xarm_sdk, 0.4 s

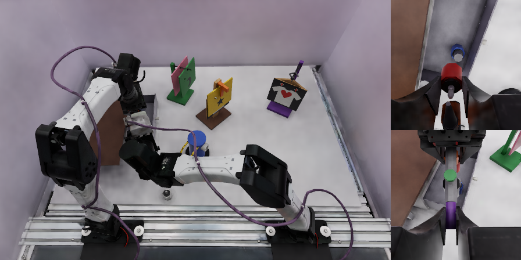R 277 207 168, 92 32 -21, 33 -94 2, 13. L 392 247 150, 43 13 -89, 33 -94 3, 30. Camera -133 7 827, 54 2 -84, 1 -100 -3
right.set_servo_cartesian([277.5, 206.6, 168.0, 173.7, -77.7, 25.7])
right.set_gripper_position(126)
left.set_servo_cartesian([392.0, 246.9, 150.1, 178.3, -26.5, 20.3])
left.set_gripper_position(290)

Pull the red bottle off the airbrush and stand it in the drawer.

right.set_gripper_position(0)
left.set_servo_cartesian([416.3, 254.1, 159.5, 178.7, -26.0, 19.9])
left.set_gripper_position(0)
